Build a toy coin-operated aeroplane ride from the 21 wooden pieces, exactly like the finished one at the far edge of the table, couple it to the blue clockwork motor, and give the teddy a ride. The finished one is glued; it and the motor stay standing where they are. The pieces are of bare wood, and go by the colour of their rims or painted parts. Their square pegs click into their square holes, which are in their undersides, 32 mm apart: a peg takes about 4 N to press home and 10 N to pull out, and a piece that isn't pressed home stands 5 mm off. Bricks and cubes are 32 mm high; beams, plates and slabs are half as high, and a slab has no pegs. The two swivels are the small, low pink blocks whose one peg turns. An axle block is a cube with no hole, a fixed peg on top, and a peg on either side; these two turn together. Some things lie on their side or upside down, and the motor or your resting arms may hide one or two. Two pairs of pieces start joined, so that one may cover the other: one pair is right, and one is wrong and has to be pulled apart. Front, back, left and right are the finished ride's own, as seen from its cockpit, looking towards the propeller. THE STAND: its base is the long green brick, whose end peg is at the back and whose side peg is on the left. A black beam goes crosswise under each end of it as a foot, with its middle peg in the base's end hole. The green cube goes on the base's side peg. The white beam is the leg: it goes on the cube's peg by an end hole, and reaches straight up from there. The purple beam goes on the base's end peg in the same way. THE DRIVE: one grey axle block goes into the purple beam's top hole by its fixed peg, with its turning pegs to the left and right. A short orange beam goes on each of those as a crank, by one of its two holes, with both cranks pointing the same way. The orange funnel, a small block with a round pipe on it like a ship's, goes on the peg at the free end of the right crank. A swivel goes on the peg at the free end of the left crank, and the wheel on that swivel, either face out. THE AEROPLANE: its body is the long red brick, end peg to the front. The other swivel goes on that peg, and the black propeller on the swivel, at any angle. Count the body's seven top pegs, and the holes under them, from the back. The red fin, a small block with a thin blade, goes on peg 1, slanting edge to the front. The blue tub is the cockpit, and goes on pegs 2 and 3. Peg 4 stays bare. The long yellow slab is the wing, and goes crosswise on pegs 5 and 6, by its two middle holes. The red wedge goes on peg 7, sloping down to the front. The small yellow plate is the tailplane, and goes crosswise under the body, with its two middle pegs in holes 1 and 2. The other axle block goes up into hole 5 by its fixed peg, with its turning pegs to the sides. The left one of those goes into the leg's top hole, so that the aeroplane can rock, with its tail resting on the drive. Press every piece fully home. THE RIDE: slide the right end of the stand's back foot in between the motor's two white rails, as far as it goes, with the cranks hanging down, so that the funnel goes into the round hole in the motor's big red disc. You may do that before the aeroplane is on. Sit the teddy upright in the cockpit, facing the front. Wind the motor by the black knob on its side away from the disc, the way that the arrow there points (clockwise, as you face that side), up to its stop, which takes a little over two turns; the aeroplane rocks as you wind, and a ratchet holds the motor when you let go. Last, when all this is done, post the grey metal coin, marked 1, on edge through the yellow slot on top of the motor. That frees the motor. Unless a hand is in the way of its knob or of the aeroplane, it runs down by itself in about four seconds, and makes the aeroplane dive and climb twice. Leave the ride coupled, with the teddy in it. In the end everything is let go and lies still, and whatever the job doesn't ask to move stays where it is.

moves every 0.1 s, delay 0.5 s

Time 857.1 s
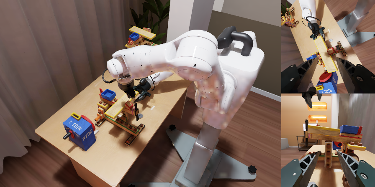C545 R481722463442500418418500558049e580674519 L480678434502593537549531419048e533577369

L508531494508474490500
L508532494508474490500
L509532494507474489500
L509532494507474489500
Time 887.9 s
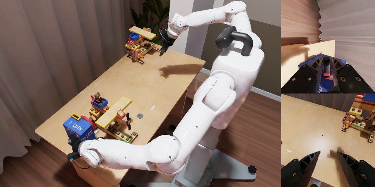C545 R531703554464593510526500597049e632628544 L408726396434555551455417533017e518656340

hold
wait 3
L501502500
L501505500
L501508499
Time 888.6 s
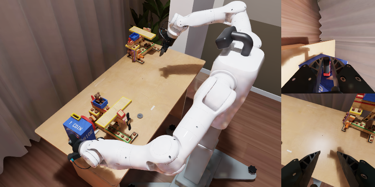C545 R531703554464593510526500597049e632628544 L408726396434556550455417533017e518656340

L501511500
L500512501
L499511502e503517505
L497509503e503518506
L496508503
L494508505
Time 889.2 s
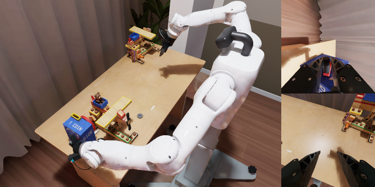C545 R531703554464593509526500597049e632628544 L409728395434556550455417534017e518657341

L493507506
L492506507
L491505507
L490503508
